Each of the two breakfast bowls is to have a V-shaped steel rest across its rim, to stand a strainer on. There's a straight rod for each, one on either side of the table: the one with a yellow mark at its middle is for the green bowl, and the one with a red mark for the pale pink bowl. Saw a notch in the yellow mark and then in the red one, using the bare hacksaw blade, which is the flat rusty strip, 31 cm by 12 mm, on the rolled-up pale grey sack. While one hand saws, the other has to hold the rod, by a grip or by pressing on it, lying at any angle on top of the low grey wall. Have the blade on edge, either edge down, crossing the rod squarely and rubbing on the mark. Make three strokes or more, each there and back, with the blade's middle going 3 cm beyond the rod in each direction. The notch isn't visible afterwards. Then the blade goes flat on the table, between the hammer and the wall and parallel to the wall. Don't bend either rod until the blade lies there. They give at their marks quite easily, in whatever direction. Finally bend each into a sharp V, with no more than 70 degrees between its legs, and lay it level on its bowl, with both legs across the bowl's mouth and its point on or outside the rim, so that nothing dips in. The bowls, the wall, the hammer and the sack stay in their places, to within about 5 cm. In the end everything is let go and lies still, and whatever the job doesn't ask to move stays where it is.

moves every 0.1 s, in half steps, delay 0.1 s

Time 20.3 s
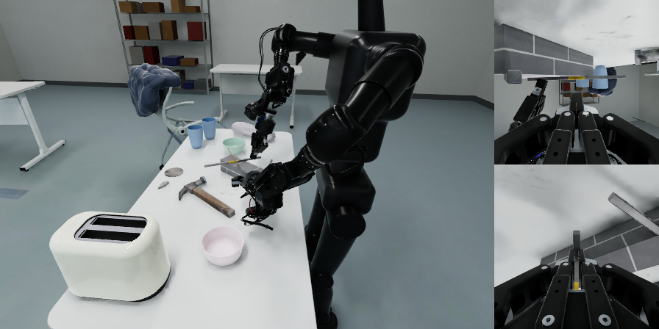C528 R505625497468594490529499404008e535515540 L497621452474537589404500472003e545547372

Re499492488 L501508504
Re499492488 L502504501
hold
hold
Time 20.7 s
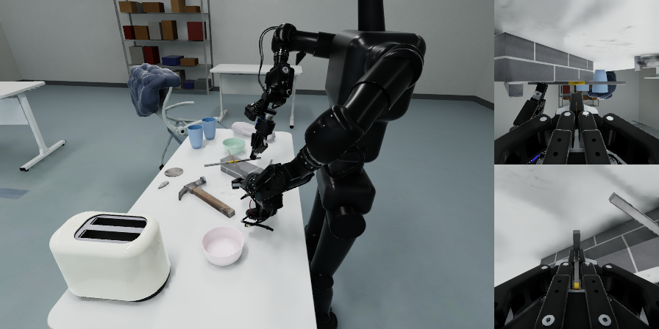C528 R505626497468594490529499404008e535514539 L497622452474538589404501472003e545548373

hold
L498500509
L493500519498500499498
L487500537
L487498551498500501498
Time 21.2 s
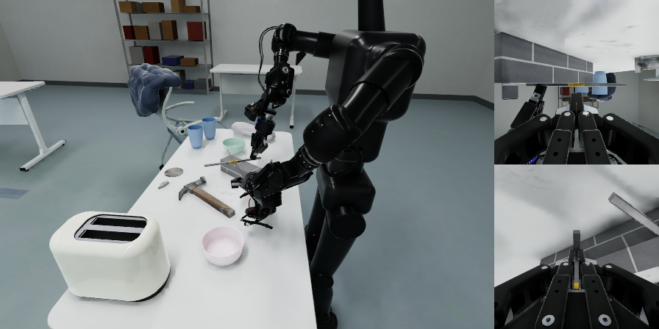C528 R505626497468594490529499404008e535514538 L496623455474540588404501472003e543548374

L483498562496500501498
L481498569
L483498567500502500498
L481498559498500501498
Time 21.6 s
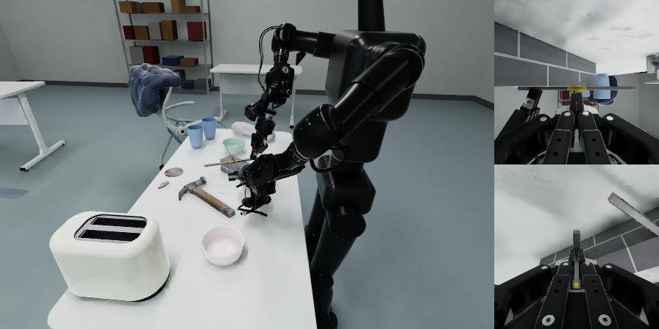C528 R505626497468594490529499404008e535514538 L493624467475542587404501472003e540549380

L484498541
L489500530498500499498
L495502505
L501500489498500501498
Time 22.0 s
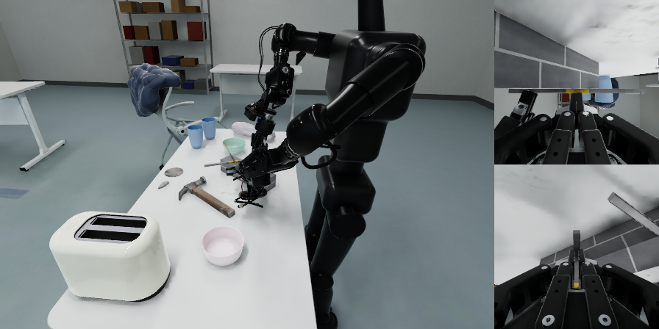C528 R505626497468594490529499404008e535514538 L491624474475544586404501472003e537551385

L507500465498500501498
L514500451498500499498
L517500440496500499498
L522500434
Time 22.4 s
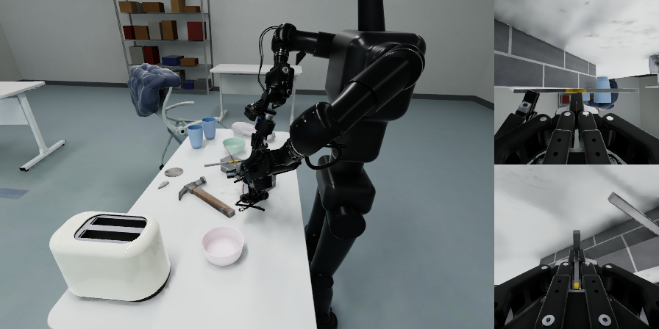C528 R505626497468594490529499404008e535514538 L493624467475546585404500472003e539548381

L520500437497500497498
L518500442
L511498458496498499498
L509498471
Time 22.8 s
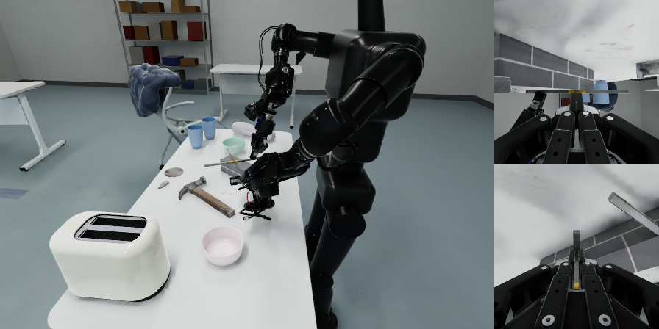C528 R505626497468594490529499404008e535514538 L496624455476548584404501472003e542545374

L503498495498500499498
L495498512
L489496536498500499498
L485496552
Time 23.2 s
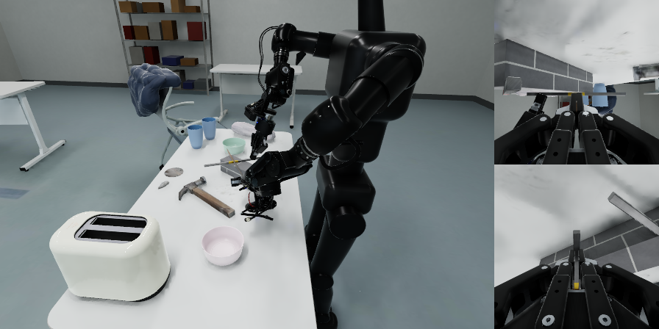C528 R505626497468594490529499404008e535514538 L496624454476551583404501471003e542543373

L483494567498502501498
L479496570
L478496566498500501498e483520538
L481498559e486518535
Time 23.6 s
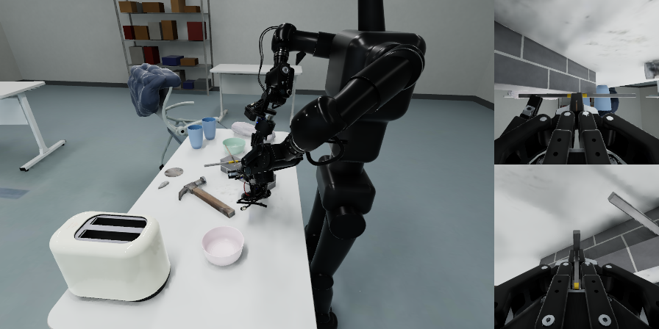C528 R505626497468594490529499404008e535514538 L493624466476553581404501472003e538545380

L487500543499500498498
L491502529
L495500505496500501498
L503500489
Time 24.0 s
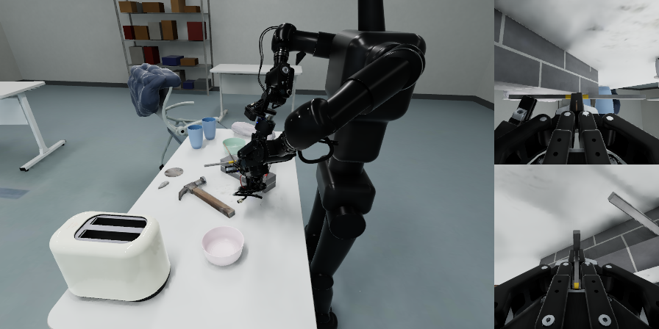C528 R505626497468594490529499404008e535514538 L491625473477554581404501472003e536547384

L510502466498500499498
L514502451498500499498
L517502438496500499498
L521502432
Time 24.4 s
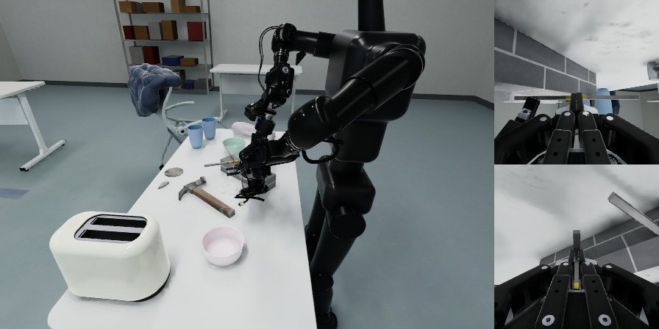C528 R505626497468594490529499404008e535514538 L493624466477556580404500472003e537545380

L520502437496498499498
L518502442
L514500459497500497498
L509498471
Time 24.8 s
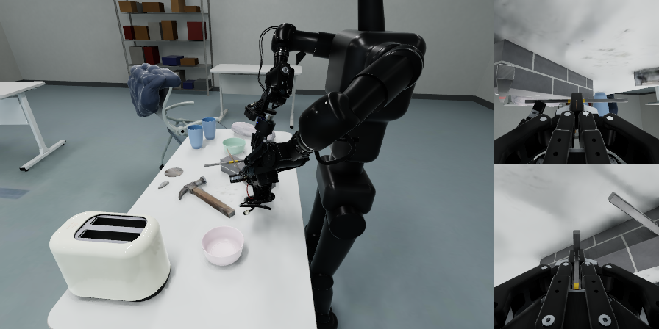C528 R505626497468594490529499404008e535514538 L496625454477558578404500472003e541541373

L503496495498500499498
L495496512496500499498
L489496536
L485496554498500501498e486516524
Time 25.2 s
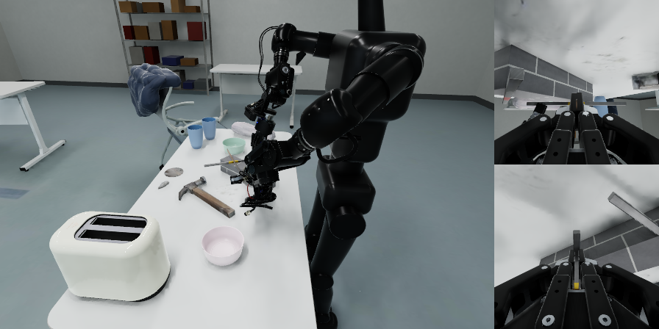C528 R505626497468594490529499404008e535514538 L497625454478561576404501472003e541540373

L482496563e482520532
L481496567499500498498
L480498565
L479496561498500501498
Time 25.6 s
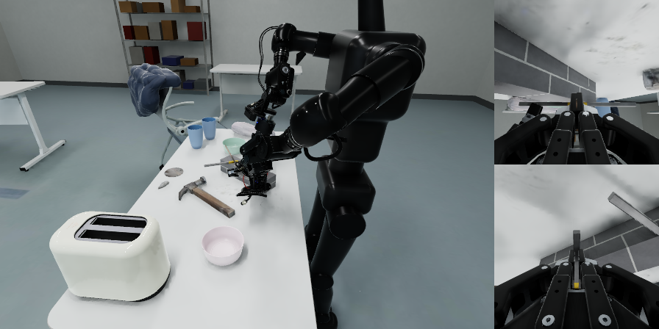C528 R505626497468594490529499404008e535514538 L494625465479563575404501472003e537543379

L485500543
L490498532498500501498
L495500505
L501500489498500501498
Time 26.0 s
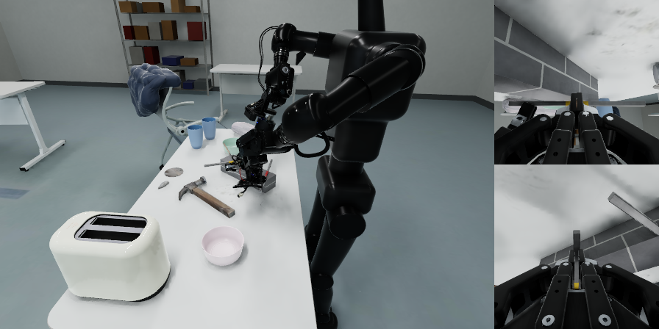C528 R505626497468594490529499404008e535514538 L491625473479564574404501472003e534544385

L510502466496500499498
L514502453
L517502438
L521504432496500499498
